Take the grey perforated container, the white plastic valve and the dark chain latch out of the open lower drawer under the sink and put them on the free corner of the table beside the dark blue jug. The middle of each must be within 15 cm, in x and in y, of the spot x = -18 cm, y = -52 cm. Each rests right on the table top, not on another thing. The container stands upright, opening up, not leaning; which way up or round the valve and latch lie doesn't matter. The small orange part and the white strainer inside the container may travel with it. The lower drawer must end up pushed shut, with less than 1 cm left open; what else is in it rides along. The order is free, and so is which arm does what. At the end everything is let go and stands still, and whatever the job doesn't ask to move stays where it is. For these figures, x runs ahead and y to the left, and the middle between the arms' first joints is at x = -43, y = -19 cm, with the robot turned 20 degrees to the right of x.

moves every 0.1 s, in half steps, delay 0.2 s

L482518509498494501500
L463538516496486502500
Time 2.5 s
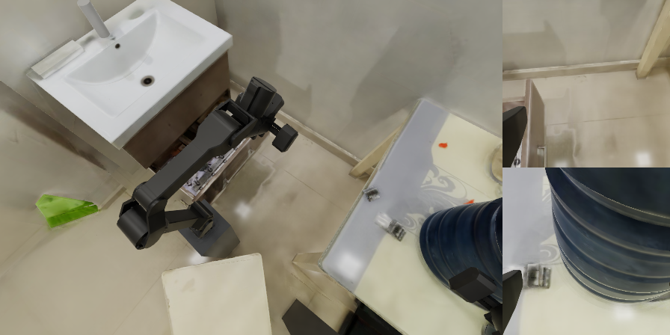C568 R631641238550567554573500432086 L517640345550567554573501432086

L437566526493476503500
L419580535491470504500
L409594537488466503500
L408594536488466503500
L408596531489466505500
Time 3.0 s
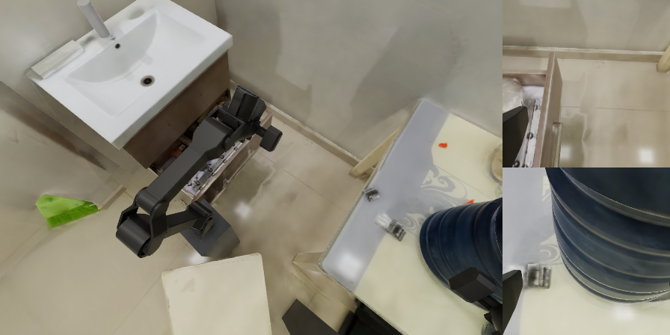C568 R631641238550567554573500432086 L501657351536573558585499448086

L408596527489466505500
L409600522489464505500
L409602520489464505500
L410602517488468503500
L411602514489470501500
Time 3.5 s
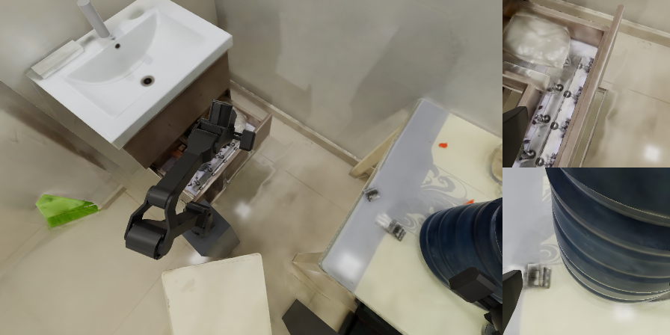C568 R631641238550567554573500432086 L478682356515579559597499476086

L413602509489472501500
L413604504489476501500
L413604500489476501500
L414606497491476500500
L417606494491476500500
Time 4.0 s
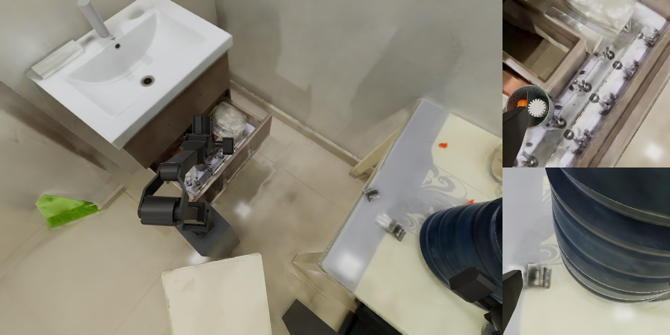C568 R631641238550567554573500432086 L456708357501585553600498500086

L418606491490476498500
L423600488488476499500
L428594488491478500500
L448566494494484501500
L467542496496490502500
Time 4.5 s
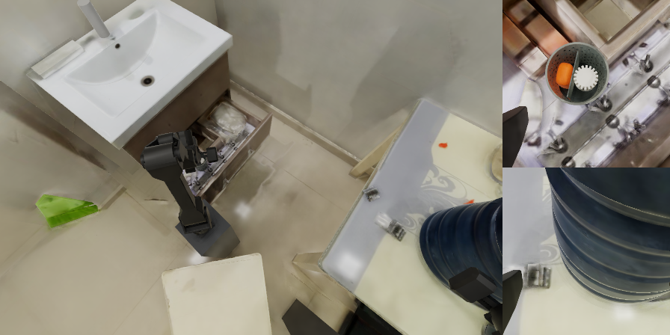C568 R631641238550567554573500432086 L437733354492590544598498521086

L487518500
L494506501
hold
hold
hold
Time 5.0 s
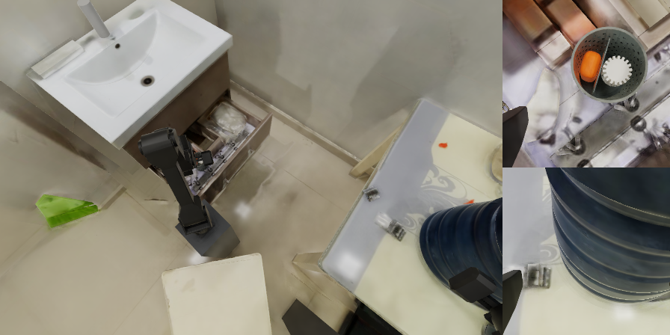C568 R631641238550567554573500432086 L433738353490590542597499526086

L500516513507512501500
L501532524513522500500
L499548538521534501500
L498556546523540502500
L500556542519534502500
L501554533512522501500
L502554526506510499500
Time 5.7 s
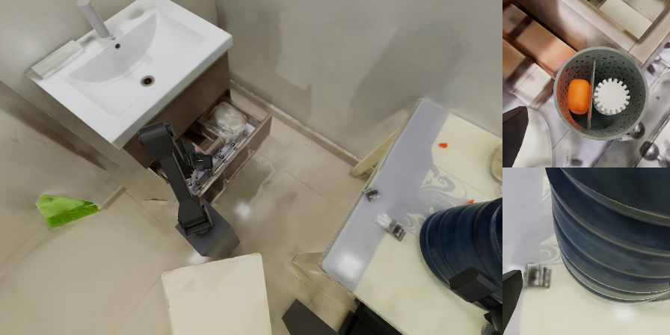C568 R631641238550567554573500432086 L433750362503582557600497498086

L500556522
L500546518
L500538513
L499520507500500500478
L499506503500500500478
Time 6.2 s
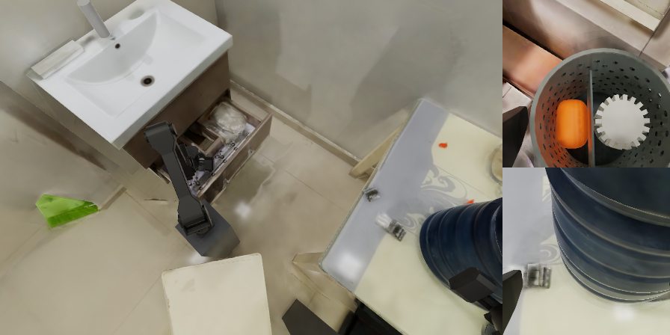C568 R631641238550567554573500432086 L433763366506581559600497494086

L499498503501500502488
L501500502500500500491
L501500502500500500491
L499498503500500500491
hold
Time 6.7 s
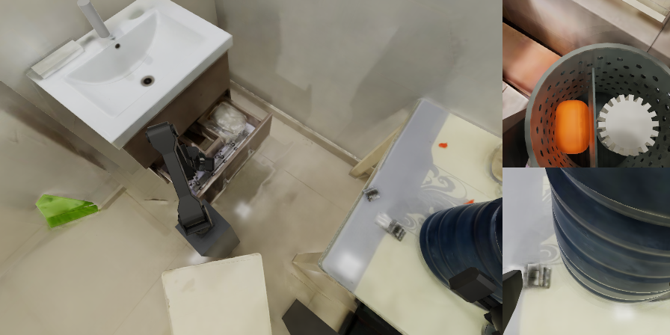C568 R631641238550567554573500432086 L433764367505581558600497494073

hold
L500478500
L499458498
L500438496
L503430492
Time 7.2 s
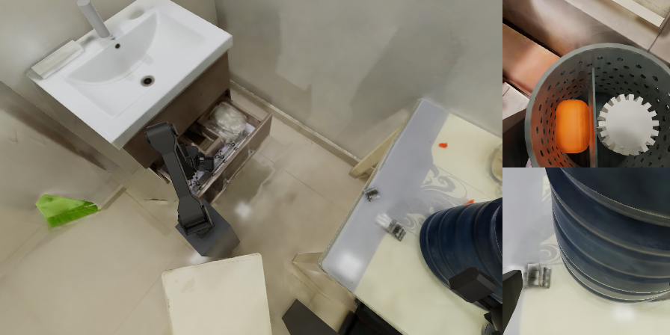C568 R631641238550567554573500432086 L433760367505581558600498494073

L502446495
L503464496
L501482497
L500494496
hold
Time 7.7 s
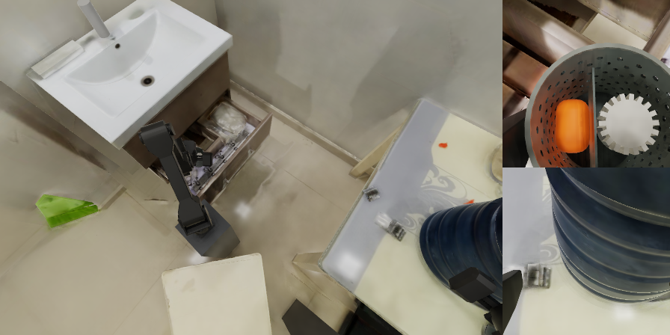C568 R631641238550567554573500432086 L433748366505581559600497494073

hold
L506472495
L514444491500504500490
L523406487500510500490
L529382482500512500490
L550376480500514500490
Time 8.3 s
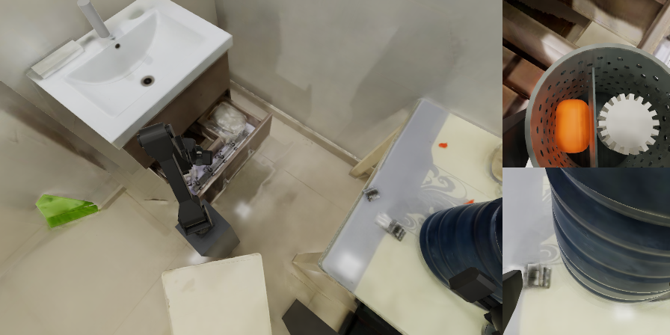C568 R631641238550567554573500432086 L435738365507581558600497492073

L566382479500516500490
L591400480500520500490
L608414481500522500490
L621428479498522501490
L622434481498522501490
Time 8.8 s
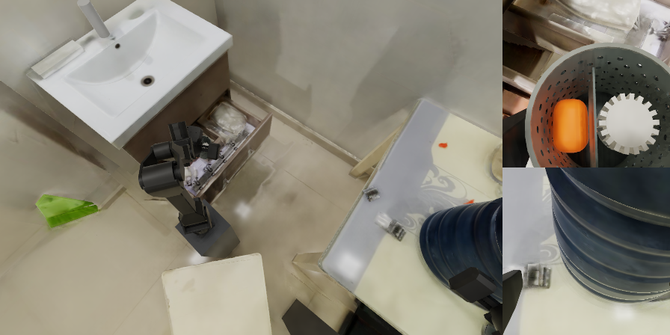C568 R631641238550567554573500432086 L454710361516581557597498475073

L625438477500522500490
L626440475502522499490
L622444463500522500490
L621446457500522500490
L620454444500526500490
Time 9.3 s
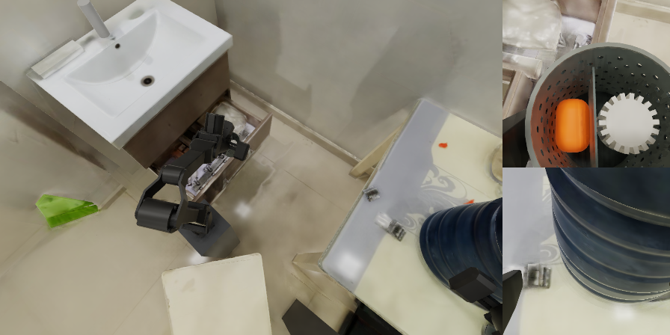C568 R631641238550567554573500432086 L485695355527581552590498456073

L620458435500530500490
L614464424500536500490
L610466420503540501490
L606472413502540499490
L604476407500540500490
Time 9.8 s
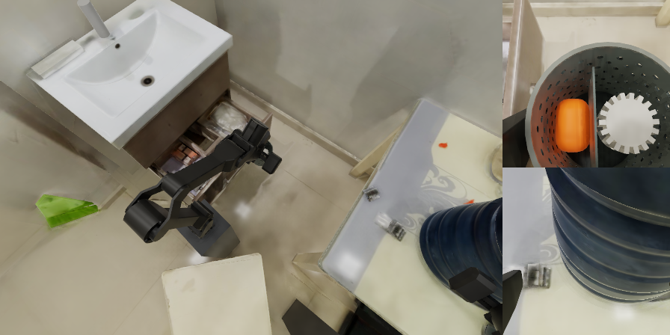C568 R631641238550567554573500432086 L514685339540581543574499433073

L599484401498538501490
L598484399500538500490
L597486397500538500490
L597486397500538500490
L595486398500538500490
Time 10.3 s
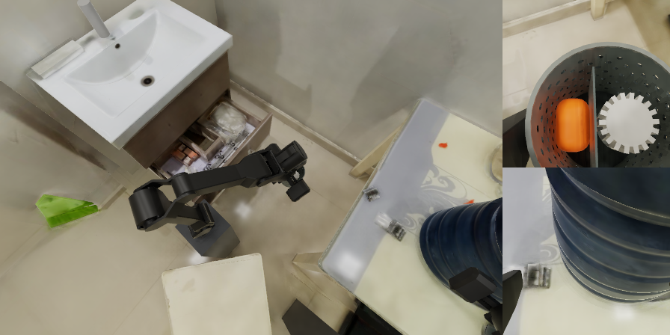C568 R631641238550567554573500432086 L539680314552581527547499411073

L597486397500538500490
L599492396500538500490
L597496397500538500490
L597502397500532500490
L599504398500526500490
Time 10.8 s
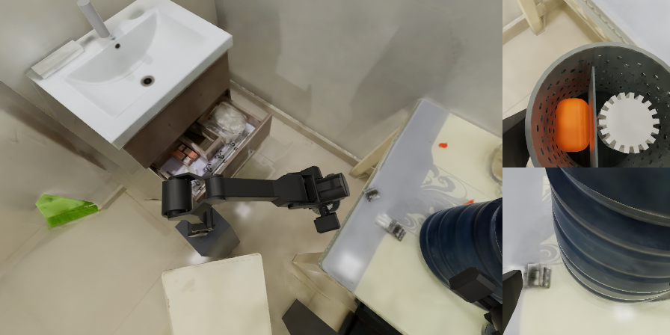C568 R631641238550567554573500432086 L564678289558581508516499401073

L599510398500524500490
L599514401500524500490
L599518403500524500490
L599520401500524500490
L581520420502520499490
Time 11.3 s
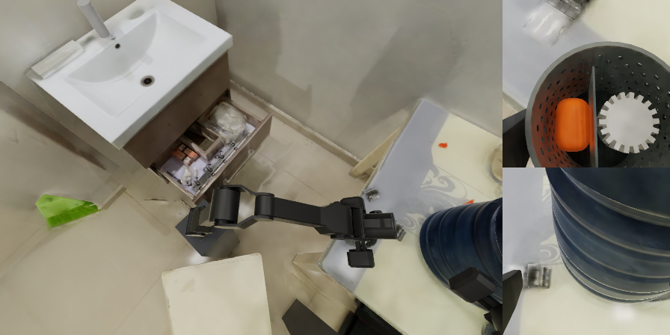C568 R631641238550567554573500432086 L589682264558582495493499400073

L565522437500516500490
L544526463500508500490
L531532481
L521532492
L516530497
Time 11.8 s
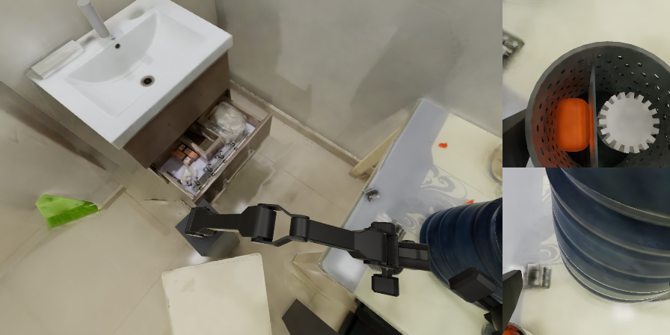C568 R631641238550567554573500432086 L604689250557582489482499402073

L509518500500500500514
L503506501500500500513
L499506503501500502510
hold
hold
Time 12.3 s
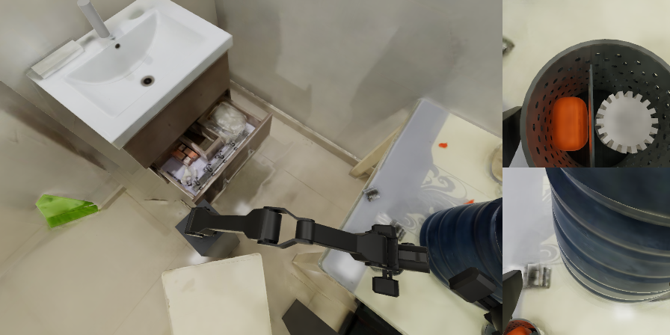C568 R631641238550567554573500432086 L606693250557582489482499402085

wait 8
L483476502
L467454505
L442442524501496502500
L429442541499492503500
L414464571499484507500
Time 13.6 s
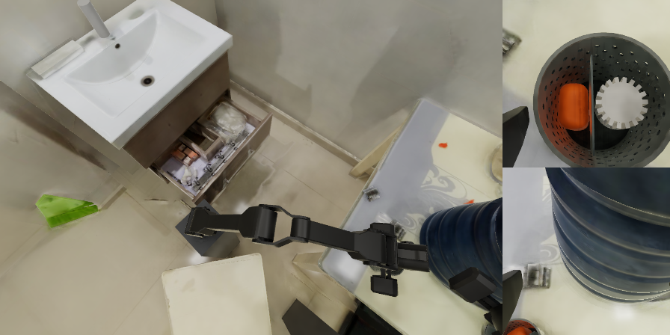C568 R631641238550567554573500432086 L600686252556582489482499402085

L409480591500478509500
L404492600502474513500
L405492602502474513500
L404496600499476512500
L404502600498476510500
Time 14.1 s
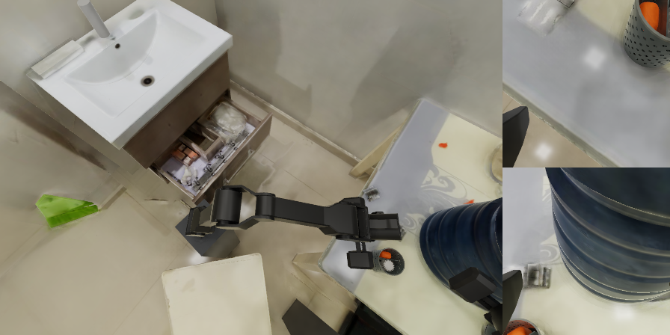C568 R631641238550567554573500432086 L577679273550586500501499400085

L406508599498470510496
L406510599497464508500
L407514601496462506492
L405518602496462506500
L406520599496462506493
